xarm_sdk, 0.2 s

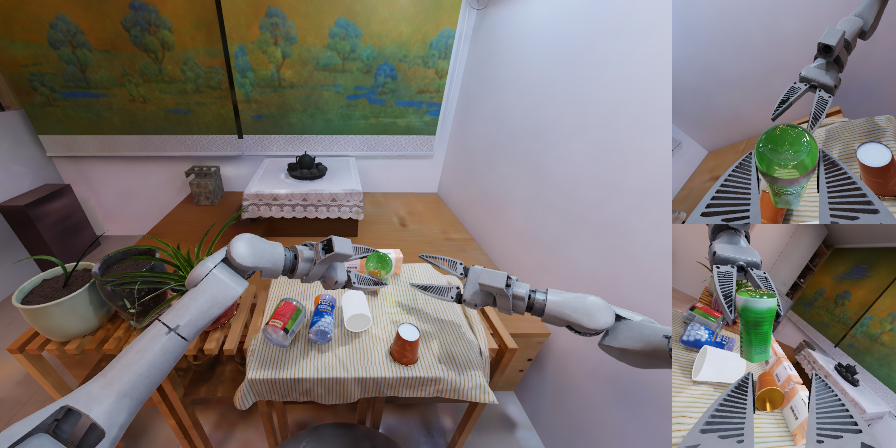R 434 -211 169, 58 80 -16, 71 -40 59, 74. L 407 -91 203, 38 -84 -40, -86 -16 -49, 76. Base. Camera -120 30 646, 86 -2 -51, -2 -100 1
right.set_servo_cartesian([433.6, -210.8, 168.6, 105.2, -52.6, 131.8])
right.set_gripper_position(521)
left.set_servo_cartesian([406.6, -91.0, 202.8, -129.2, -51.2, -123.5])
left.set_gripper_position(539)
base.move(0.0, 0.0, 0.0)

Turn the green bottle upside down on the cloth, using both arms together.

right.set_servo_cartesian([441.4, -260.9, 170.4, 101.4, -53.6, 129.9])
right.set_gripper_position(531)
left.set_servo_cartesian([426.0, -106.0, 189.5, -138.6, -56.3, -108.9])
left.set_gripper_position(518)
base.move(-0.1, -0.1, 0.0)
